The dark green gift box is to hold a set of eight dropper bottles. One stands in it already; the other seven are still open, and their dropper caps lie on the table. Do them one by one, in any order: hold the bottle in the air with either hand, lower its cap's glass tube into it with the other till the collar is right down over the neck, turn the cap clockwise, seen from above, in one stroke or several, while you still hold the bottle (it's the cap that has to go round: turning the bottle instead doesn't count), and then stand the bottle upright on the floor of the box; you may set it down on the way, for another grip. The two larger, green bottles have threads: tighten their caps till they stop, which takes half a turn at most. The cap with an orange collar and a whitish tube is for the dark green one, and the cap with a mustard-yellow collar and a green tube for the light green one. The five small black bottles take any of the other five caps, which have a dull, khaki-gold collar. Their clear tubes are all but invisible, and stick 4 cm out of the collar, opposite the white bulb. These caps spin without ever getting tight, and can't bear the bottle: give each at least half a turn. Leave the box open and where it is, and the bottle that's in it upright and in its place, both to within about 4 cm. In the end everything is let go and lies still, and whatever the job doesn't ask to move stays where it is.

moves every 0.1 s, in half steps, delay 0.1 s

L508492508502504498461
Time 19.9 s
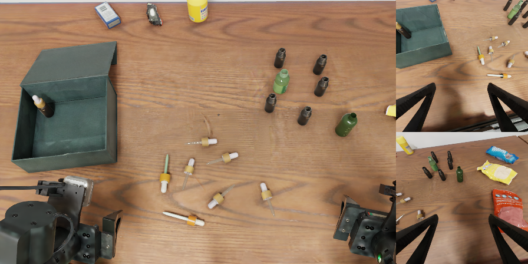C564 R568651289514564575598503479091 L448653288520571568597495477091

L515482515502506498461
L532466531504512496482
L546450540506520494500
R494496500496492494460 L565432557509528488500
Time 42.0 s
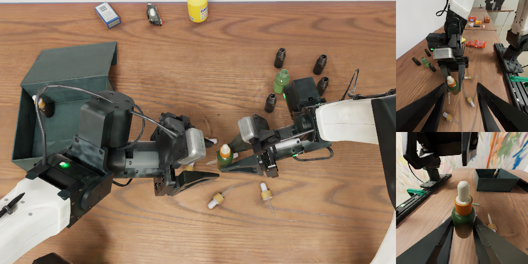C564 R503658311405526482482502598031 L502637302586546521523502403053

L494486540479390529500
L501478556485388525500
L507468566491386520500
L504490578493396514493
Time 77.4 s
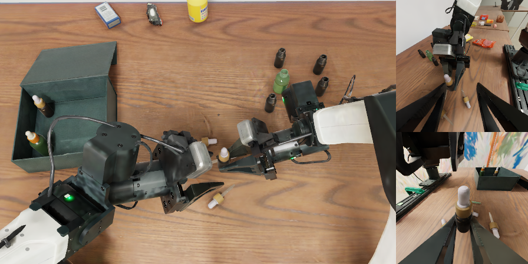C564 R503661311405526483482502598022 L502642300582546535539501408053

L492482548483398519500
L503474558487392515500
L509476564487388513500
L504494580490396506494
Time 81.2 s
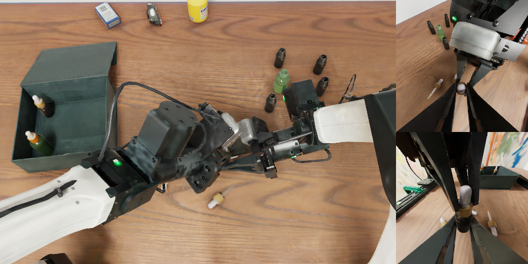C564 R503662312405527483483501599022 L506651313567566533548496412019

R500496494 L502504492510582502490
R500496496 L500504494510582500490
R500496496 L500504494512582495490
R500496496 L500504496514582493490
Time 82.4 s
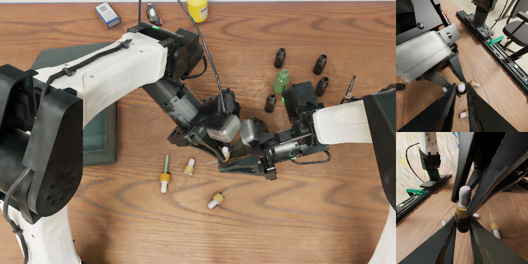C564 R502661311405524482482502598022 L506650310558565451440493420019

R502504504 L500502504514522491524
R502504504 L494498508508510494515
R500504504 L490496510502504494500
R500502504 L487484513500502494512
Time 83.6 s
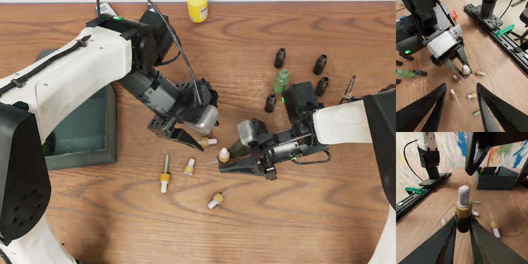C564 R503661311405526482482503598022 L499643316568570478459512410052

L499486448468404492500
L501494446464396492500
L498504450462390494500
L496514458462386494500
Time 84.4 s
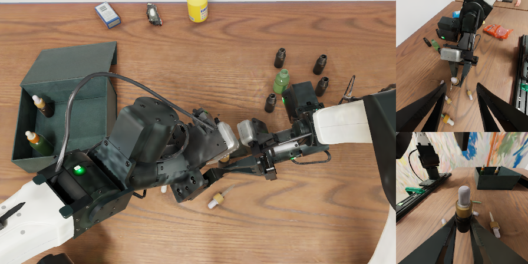C564 R503661311405526482482503598022 L505638304564565541551503414052

L498524536494378494500
L493536556498390496494
L485538569504404494494
L481540557506434494488
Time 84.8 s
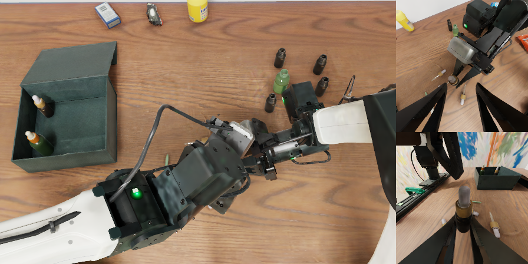C564 R503661311405526482482503598022 L506646309534569564587503450047

L490536537506462492491
L495518518506480494500
L490516504502490500500
L488516501500494502500
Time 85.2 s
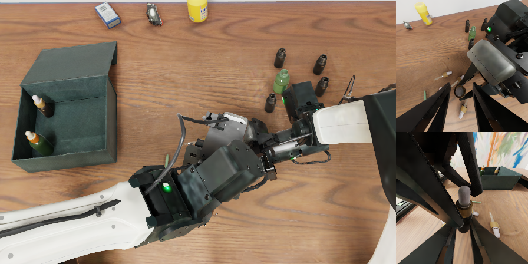C564 R503661311405526482482503598022 L506649314527566570593500464039

L490514498
L492514496
L490516496
L490516496
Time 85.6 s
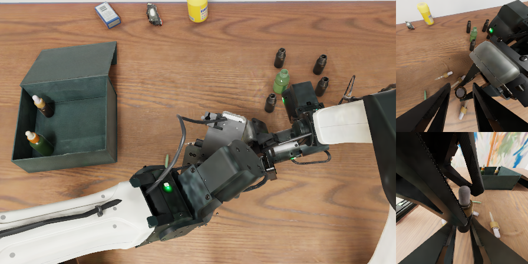C564 R503661311405526482482503598022 L506649314526565571594500465039

L492514496
L496508496
L498504498
hold
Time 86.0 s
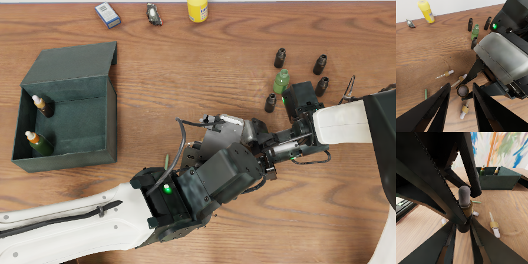C564 R503661311405526482482503598022 L505650314525566571594501466039

hold
hold
hold
L502500500500500500470
L502500500500500500470
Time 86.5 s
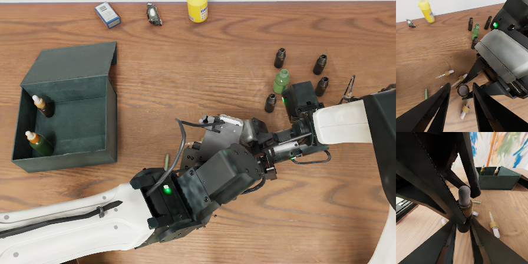C564 R503661311405526482482503598022 L505651314525566571594501466030

L500500500500500500487
L496500502500500502491
L498500500500500502491
L498500500500500502491
L494506498500510500490
L492512496500520498490
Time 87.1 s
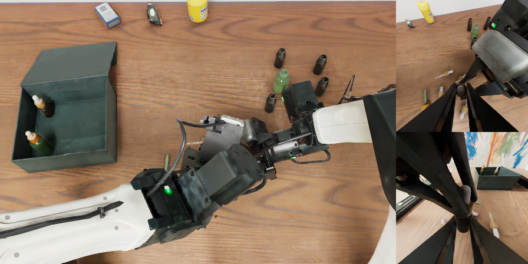C564 R503661311405526482482502598022 L506651314526566571594501465019

L496512492500542500490
R500496498 L498508490498558504490
R500496498 L500508490498570508490
R500496498 L502508490500576510490
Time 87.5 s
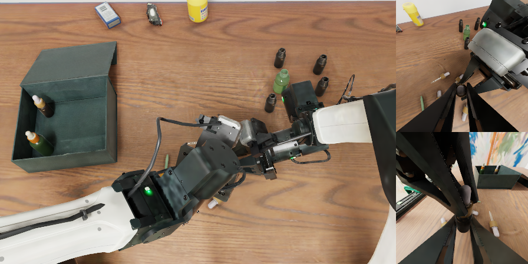C564 R503662311405527483483502598022 L506651314543564563584497446019

R500496498 L506506494502578510490
R500496496 L510502498504580508490
R500494496 L510502496506580506490
R498494496 L510500496506580504490
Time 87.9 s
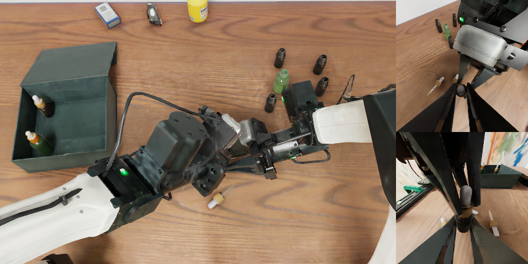C564 R503662312406528483483502598022 L507651313561566545562496422019

R498494496 L508500496508580504490
R498494496 L506500496508580502490
R498494496 L506498496510580500490
R498494496 L506500496510580498490
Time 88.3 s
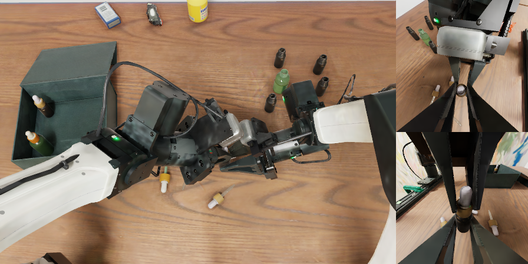C564 R503662312405528483483503599022 L507651313573567515524495403019

R498496496 L506500498512580495490
R498496496 L506502498512580493490
L506504500514580493490
L506506500514578491490
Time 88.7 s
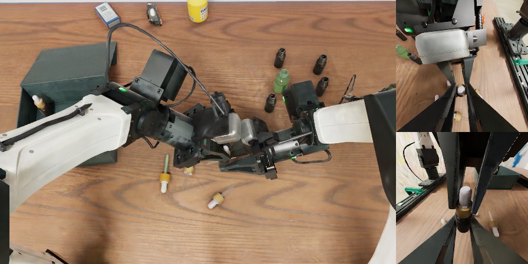C564 R503661311405526483483504598022 L508650311573566484485493401019

L506504500516576489490
L510504500516576489490
R500504502 L510504500516566489490
R500506502 L510506500517556489490
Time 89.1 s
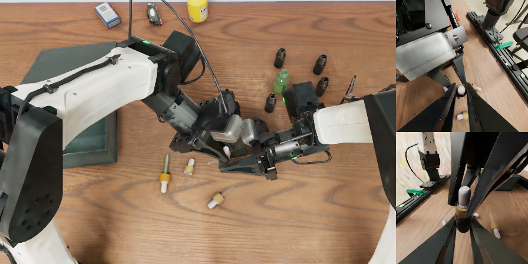C564 R503661311405524482482503598022 L507650310563565458451492413019

R500506502 L508504506517536489524
R500506502 L506500508516522491524
R500506502 L503494512510512494515
R502506504 L503488520508506492500
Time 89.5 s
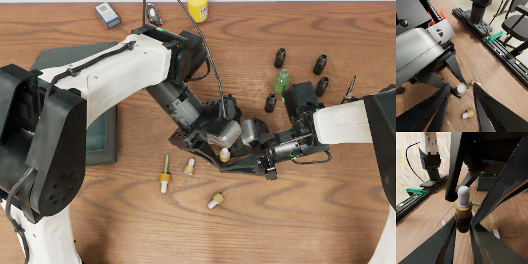C564 R503660311405524482482502598022 L506651310557567453440496420041

R502506502 L499474520506504492506
R502506504 L497460520504502492506
R502508504 L489444529506500490500
R502508502 L484436535505500488500
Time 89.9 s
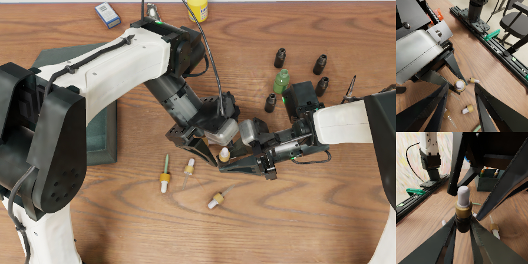C564 R502660311405524482482502598022 L504648311555568452439494421046

R502508502 L489446529505502488500
R502508502 L499460518505504486500
R502506502 L506476510503504488500
L510484510503502488500
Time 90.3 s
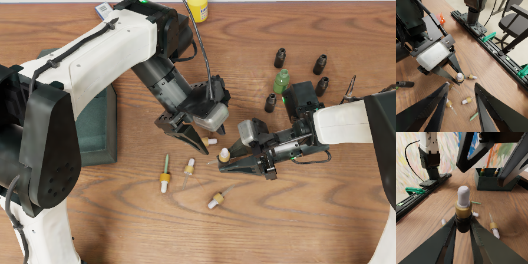C564 R503661311405526482482502598022 L501642313556568452438495422046

L511484512504500490500
L510484510502500490500
L511484512502498490500
L511484512502498490500
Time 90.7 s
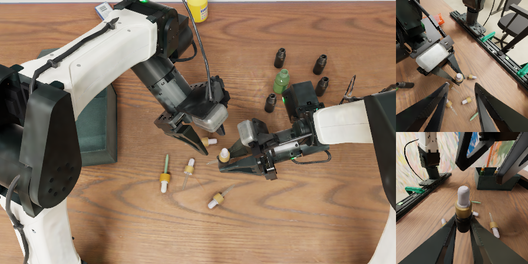C564 R503661311405526482482502598022 L501642313556568452437496422046

L510486508502498490500
L510488504500498492500
L508492502500500494500
L506494502
